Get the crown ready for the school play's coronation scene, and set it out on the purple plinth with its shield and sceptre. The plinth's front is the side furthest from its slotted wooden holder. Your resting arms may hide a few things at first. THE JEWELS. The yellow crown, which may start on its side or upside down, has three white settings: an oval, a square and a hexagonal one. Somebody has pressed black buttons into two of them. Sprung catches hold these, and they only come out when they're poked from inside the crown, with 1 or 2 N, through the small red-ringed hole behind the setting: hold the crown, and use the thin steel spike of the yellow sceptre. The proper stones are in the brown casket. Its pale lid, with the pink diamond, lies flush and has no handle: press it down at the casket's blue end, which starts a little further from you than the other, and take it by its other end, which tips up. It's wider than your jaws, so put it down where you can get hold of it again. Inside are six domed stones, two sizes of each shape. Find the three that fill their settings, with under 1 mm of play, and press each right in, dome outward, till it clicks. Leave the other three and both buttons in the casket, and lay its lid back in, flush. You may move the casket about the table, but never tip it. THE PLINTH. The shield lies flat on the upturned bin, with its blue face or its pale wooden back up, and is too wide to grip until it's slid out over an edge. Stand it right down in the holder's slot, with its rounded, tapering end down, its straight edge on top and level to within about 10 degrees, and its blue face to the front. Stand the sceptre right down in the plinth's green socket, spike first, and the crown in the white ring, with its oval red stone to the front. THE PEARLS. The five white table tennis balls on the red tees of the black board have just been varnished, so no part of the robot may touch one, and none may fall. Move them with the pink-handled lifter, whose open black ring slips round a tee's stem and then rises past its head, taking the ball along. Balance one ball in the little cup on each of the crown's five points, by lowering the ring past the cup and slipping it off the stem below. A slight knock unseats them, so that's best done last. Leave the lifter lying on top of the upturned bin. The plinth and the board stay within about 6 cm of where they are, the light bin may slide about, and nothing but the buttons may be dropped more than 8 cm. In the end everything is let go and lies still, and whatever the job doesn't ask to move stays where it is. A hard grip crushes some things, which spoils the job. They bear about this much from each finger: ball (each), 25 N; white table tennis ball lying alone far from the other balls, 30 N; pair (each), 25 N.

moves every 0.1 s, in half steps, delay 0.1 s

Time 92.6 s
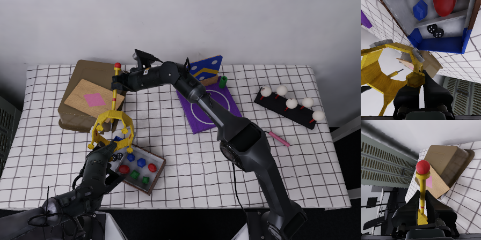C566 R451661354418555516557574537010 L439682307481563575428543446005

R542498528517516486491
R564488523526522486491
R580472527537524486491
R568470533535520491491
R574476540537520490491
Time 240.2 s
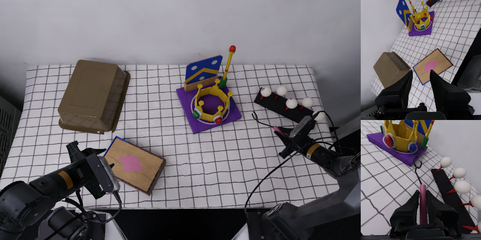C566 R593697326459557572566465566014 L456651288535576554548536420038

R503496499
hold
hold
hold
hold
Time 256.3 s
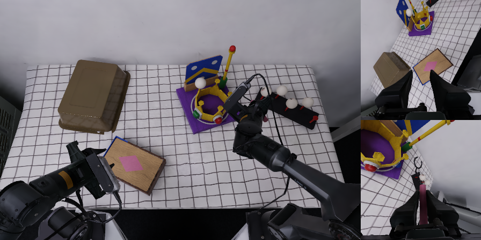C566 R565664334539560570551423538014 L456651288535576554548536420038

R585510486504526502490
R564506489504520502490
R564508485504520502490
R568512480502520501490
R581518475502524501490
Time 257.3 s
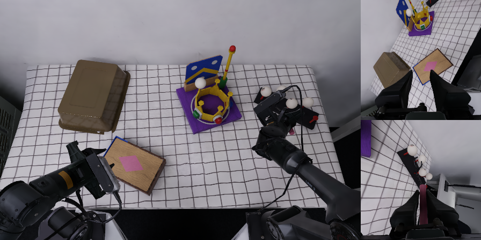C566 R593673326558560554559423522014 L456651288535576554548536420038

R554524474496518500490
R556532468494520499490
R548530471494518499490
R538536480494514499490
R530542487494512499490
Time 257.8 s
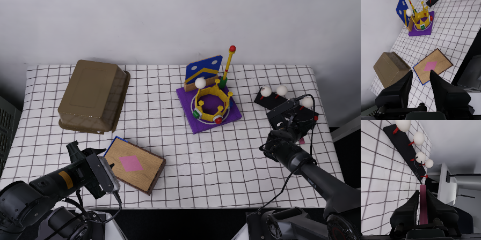C566 R603680321564562544562423518014 L456651288535576554548536420038

R521532492496508498490
R515532500
R510530507
R508532506
R507524503
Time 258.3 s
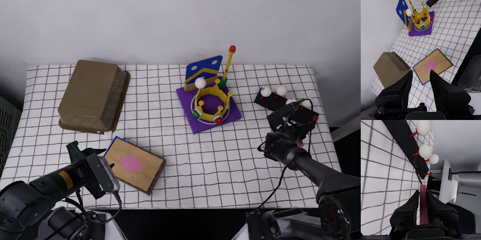C566 R605687321565563543562423518014 L456651288535576554548536420038

R508520501
R508516501
R508516501
R508516501
R508516501
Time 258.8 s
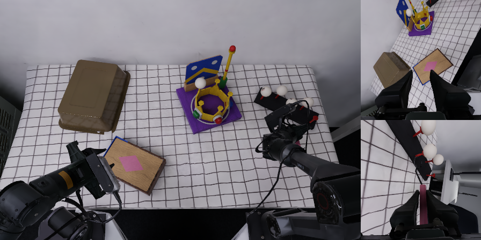C566 R605690322565563543562424518014 L456651288535576554548536420038

R509516500
R510510498
R509504495
R509500495
R509500495
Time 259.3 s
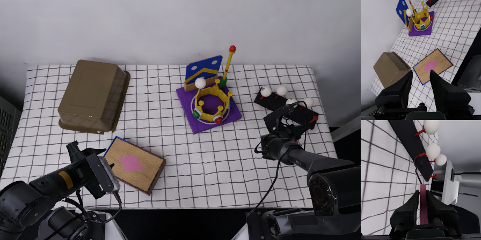C566 R605692323565563543562424518014 L456651288535576554548536420038

R509500495
R509500495
R506500496
R505500498
R503498497
R503498497
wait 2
R504498511503502499490
R505500522503504497490
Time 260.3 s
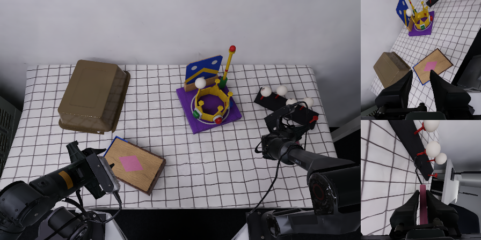C566 R606693322566563541562423518014 L456651288535576554548536420038

R503500523
R502494529
R501492531
R501492531
R500492524
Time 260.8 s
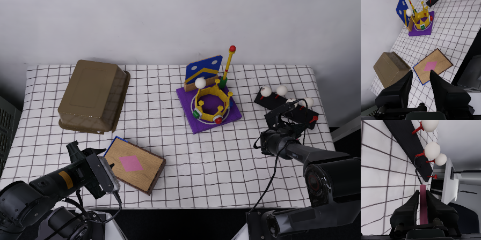C566 R607693326567562540562423516014 L456651288535576554548536420038

R500494524
R500494524
R500494529
R498494528
R500494524
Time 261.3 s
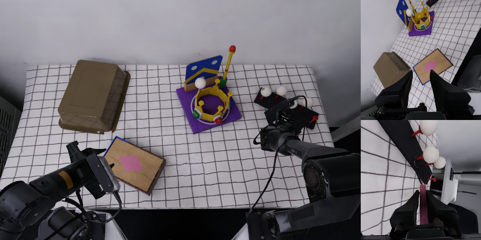C566 R607693329568561540561422516014 L456651288535576554548536420038

R497496516
R496496514
R494496513
R495496511
R495496511
R496498509
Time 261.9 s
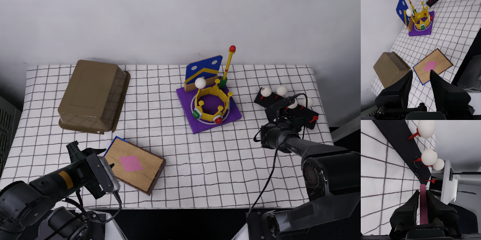C566 R608692330568561541561422516014 L456651288535576554548536420038

R497500507
R497500503
hold
hold
hold
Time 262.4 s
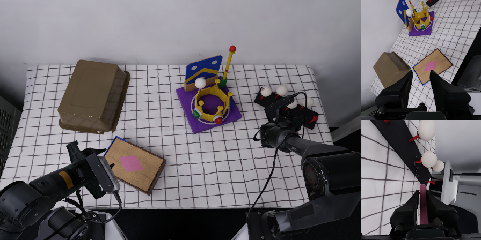C566 R607692331567561541561422516014 L456651288535576554548536420038

R499490502
R499482502502498501490
R498472499
R499466497
R499462497
R501462498
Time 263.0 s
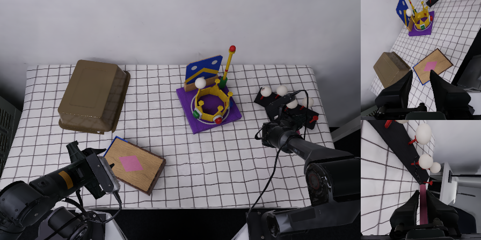C566 R607687332566561543561422517014 L456651288535576554548536420038

R496450498
R495436498502500501490
R471424511504492500490
R448418523509486500490
R431430530509482500490
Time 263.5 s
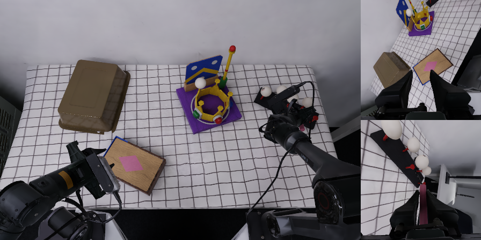C566 R601674335563560549560422518014 L456651288535576554548536420038

R428442529506480501490
R429450527506480501490
R451466515504488502490
R450470515504488502490
R440470517502486501490
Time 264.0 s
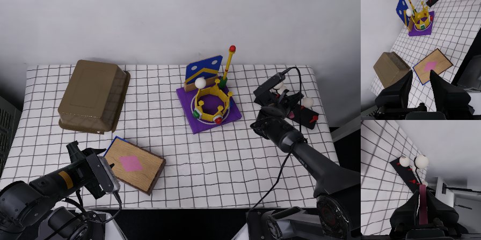C566 R589667341557559558558422523014 L456651288535576554548536420038

R427466520502482501490
R448476514500488500490
R447482511497488501490
R435484512497486501490
R421482515497482501490
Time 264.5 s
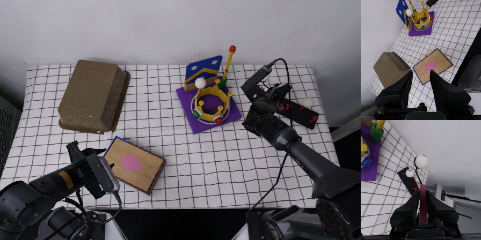C566 R577661345549559564555422529014 L456651288535576554548536420038

R443488509498486499490
R442494507496488498490
R433498507495486498490
R419496509492482499490
R440498506494486499490
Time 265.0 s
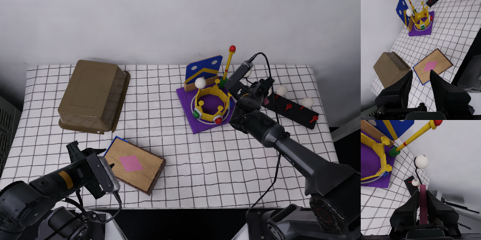C566 R560659348540560569550422538014 L456651288535576554548536420038

R446504502494488499490
R449510501495490498490
R449512501495492498490
R451510502495492498490
R462508501496494498490
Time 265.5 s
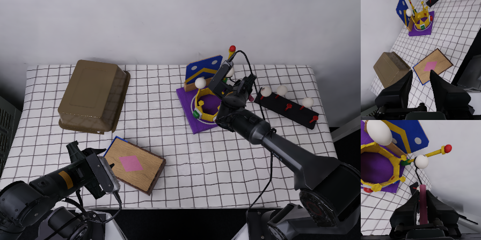C566 R551660349536561570546423544014 L456651288535576554548536420038

R477512498496496498490
R486516498
R490518498
R490518498499498502490
R490518498
